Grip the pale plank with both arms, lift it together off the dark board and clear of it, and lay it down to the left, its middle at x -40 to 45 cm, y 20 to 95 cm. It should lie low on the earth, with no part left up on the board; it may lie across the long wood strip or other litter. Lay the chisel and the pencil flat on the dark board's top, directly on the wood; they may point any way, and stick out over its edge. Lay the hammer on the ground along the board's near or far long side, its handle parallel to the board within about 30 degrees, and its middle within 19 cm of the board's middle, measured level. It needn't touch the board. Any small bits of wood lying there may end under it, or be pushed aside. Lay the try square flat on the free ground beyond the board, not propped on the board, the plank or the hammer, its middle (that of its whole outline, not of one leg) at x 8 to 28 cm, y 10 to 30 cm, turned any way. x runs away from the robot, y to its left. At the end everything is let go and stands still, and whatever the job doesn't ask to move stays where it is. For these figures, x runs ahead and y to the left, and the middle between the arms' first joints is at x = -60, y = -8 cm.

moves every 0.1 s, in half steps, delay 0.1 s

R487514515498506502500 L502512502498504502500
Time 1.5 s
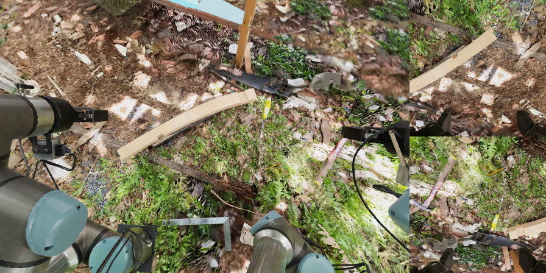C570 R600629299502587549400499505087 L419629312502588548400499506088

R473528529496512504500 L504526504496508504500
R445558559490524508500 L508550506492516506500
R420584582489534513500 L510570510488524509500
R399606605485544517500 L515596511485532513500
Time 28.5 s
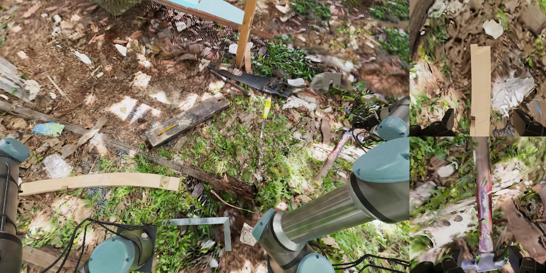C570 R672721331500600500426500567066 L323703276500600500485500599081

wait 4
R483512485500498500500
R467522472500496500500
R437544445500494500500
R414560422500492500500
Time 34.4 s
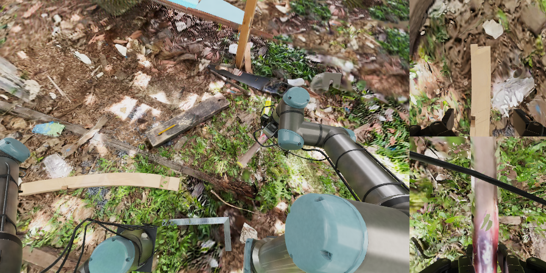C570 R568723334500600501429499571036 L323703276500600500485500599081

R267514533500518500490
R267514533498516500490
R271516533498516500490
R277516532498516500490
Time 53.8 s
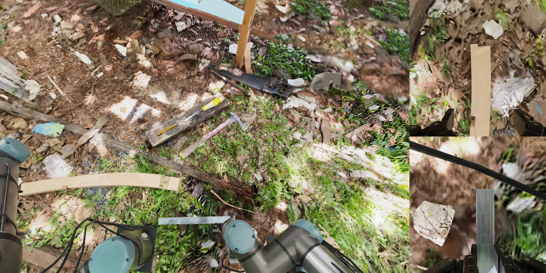C570 R521725235499600500400499500025 L323703276500600500485500599081

R427426648500554502490
R414424670500562502490
R405434689502566502490
R399446699502568502490
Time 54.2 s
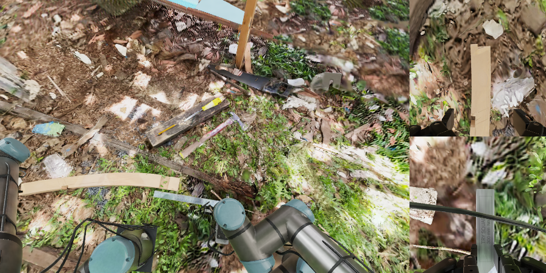C570 R513717250499600501402499519025 L323703276500600500485500599081

R395464705502570502490
R394478709500570502490
R394490711500570502490
R394498711500568500490
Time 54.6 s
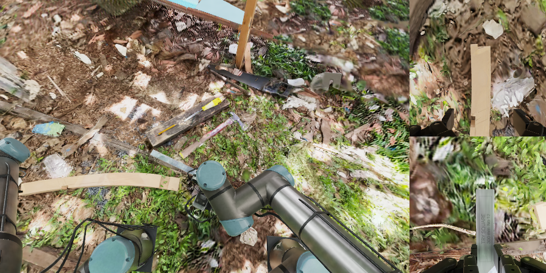C570 R498711278499600502413498549025 L323703276500600500485500599081

R394502713500568500490
R394504713500568500490
R394506713502568500490
R394506713502568502490
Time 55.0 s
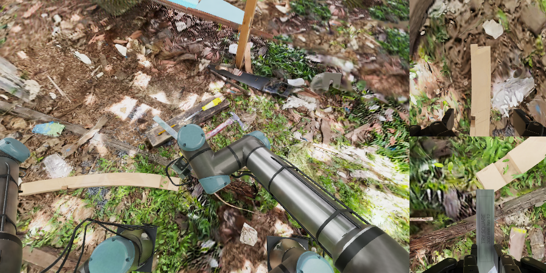C570 R486711300499600503428497569025 L323703276500600500485500599081

R394506711502568502490
R394506711500568502490
R394506711500570502490
R394506711500570502490
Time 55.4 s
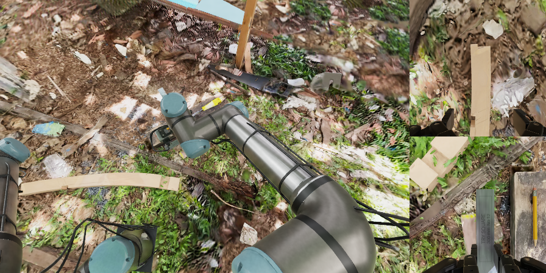C570 R473711326499600504450496587025 L323703276500600500485500599081

R394506711500570502490
R396506711500568500490
R398520709500572500490
R399534705502574500490
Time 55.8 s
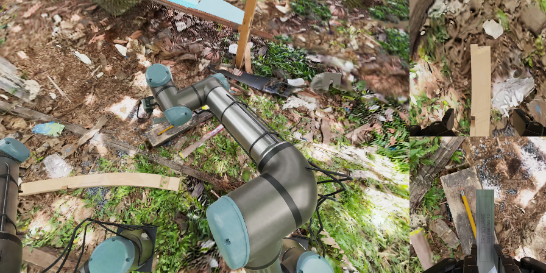C570 R459711352499600504477496597025 L323703276500600500485500599081

R418584668502558500490
R438628629500540500490
R462650582500524500490
R478660547500512500490
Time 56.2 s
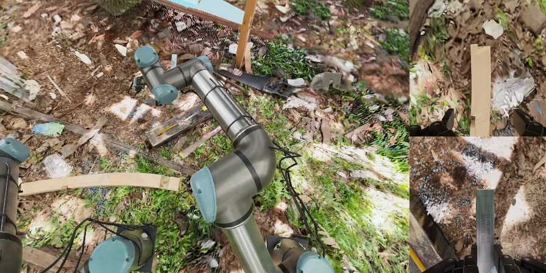C570 R449719373501600505502495600025 L323703276500600500485500599081

R491638526500506500490
R497614514
R500586506
R504570502
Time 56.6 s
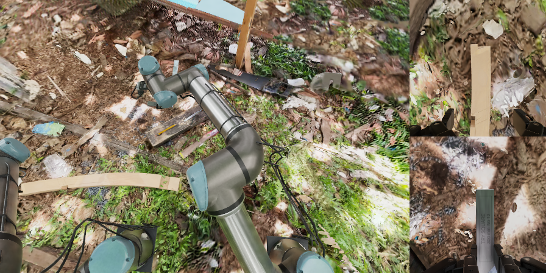C570 R446735378500600505506495600025 L323703276500600500485500599081

R504548500
R504532500
R504520500500500500521
R504514500500500500521
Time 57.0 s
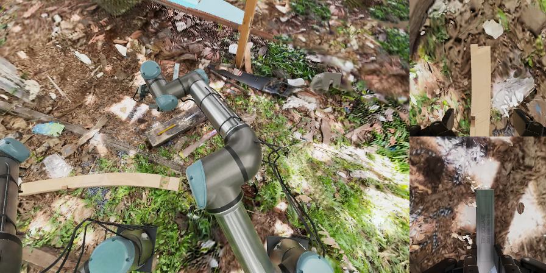C570 R446741378500600505506495600025 L323703276500600500485500599081

R504510500498500500521
R504508500498500500521
R504506500498500500515
hold
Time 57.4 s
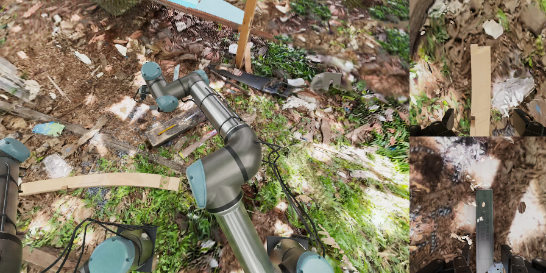C570 R446742378500600505506495600046 L323703276500600500485500599081

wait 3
R498496500
hold
R498472500
R498446500
R502394498
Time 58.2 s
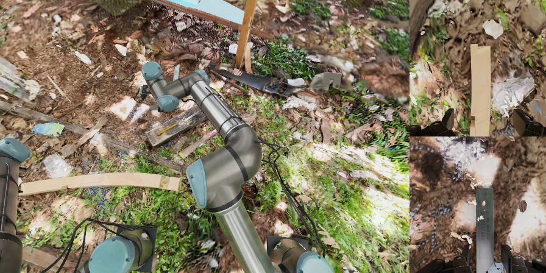C570 R447742378501600504506496600046 L323703276500600500485500599081

R504344496
R513306483
R523282473
R544284450502500500540
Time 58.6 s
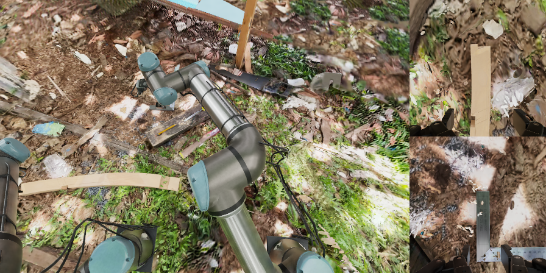C570 R448723376501600504506496600046 L323703276500600500485500599081

R563294429502500500540
R576338414502500500540
R584378404500500500540
R576422414500500500527
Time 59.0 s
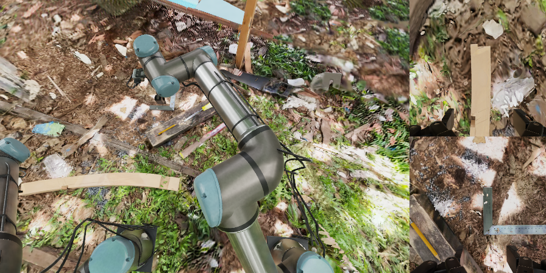C570 R454703370501600504506496600067 L323703276500600500485500599081

R565452427500500500512
R544474450
R527486469
R515492483
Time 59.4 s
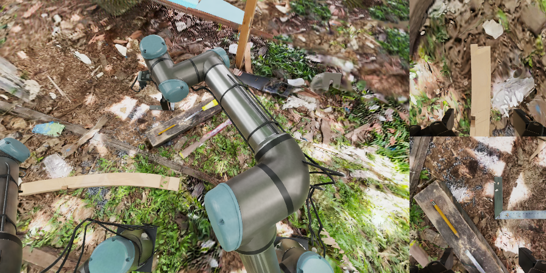C570 R461696361501600504506496600087 L323703276500600500485500599081

R508494492
R504494496
R502496498
hold
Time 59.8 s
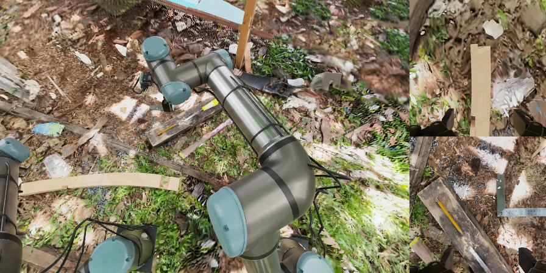C570 R463695359501600504506496600087 L323703276500600500485500599081

hold
hold
hold
hold
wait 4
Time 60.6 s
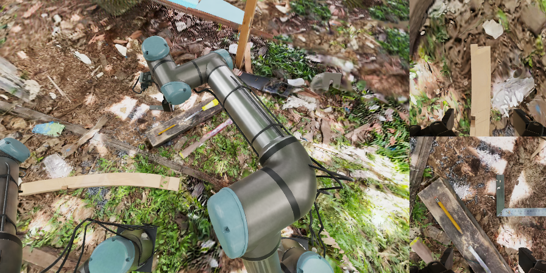C570 R463694359500600505506495600087 L323703276500600500485500599081

hold
hold
hold
hold
hold
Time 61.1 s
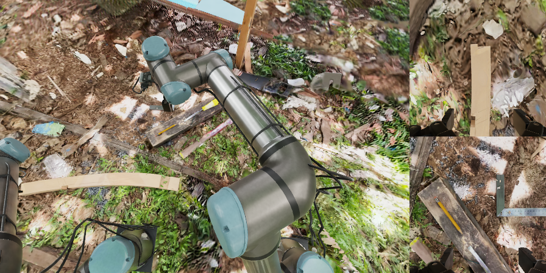C570 R463695359501600504506496600087 L323703276500600500485500599081

hold
hold
hold
hold
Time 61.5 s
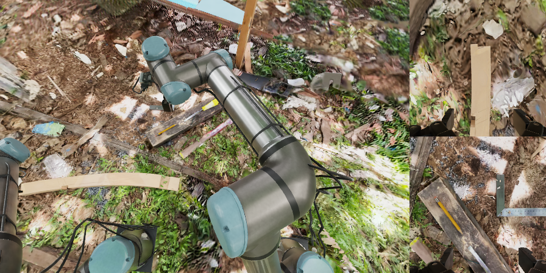C570 R463695359501600504506496600087 L323703276500600500485500599081

done
